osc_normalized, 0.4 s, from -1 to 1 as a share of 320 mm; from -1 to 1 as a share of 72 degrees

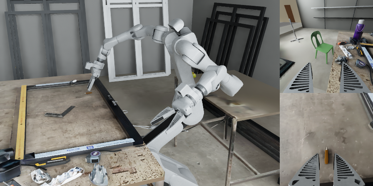R 393 -614 48, 41 3 -91, 6 -100 0, 47. L 100 584 258, 81 36 -47, 41 -91 0, 93. Base. Camera 397 1692 832, -17 -92 -34, -98 18 0

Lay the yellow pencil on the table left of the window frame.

[-0.001, -0.001, -0.055, 0.000, 0.000, 0.000, 0.18, 0.000, 0.000, 0.000, 0.000, 0.000, 0.000, -0.58, 0.000, 0.000, 0.000]
